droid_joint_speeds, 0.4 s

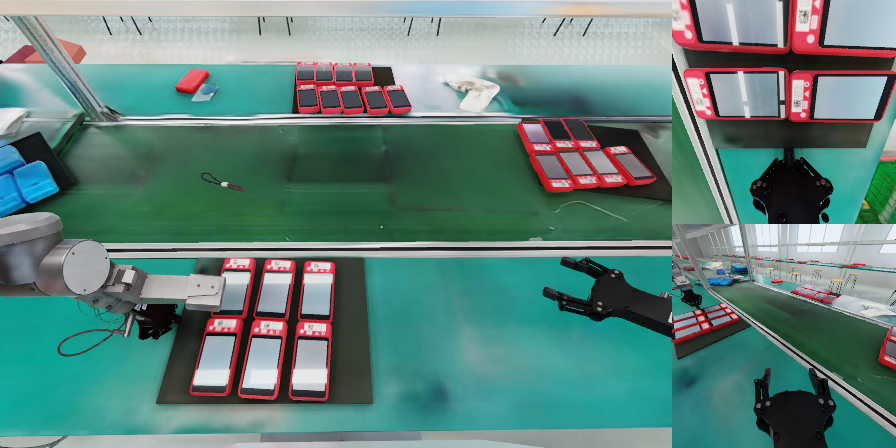R joints 5 107 -72 -104 70 -51 24, 298 -361 105, 64 66 -39, 71 -70 0, 70. L joints 69 96 -37 -127 -8 38 -51, 257 315 11, 2 -5 -100, -100 -2 -2, 0. Camera 103 21 560, 56 -1 -83, -1 -100 1

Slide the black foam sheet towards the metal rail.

[0.00, 0.00, 0.00, 0.00, 0.00, 0.00, 0.00, 0.01, -0.01, 0.07, 0.02, -0.01, -0.07, 0.03, 0.05, 1.00]
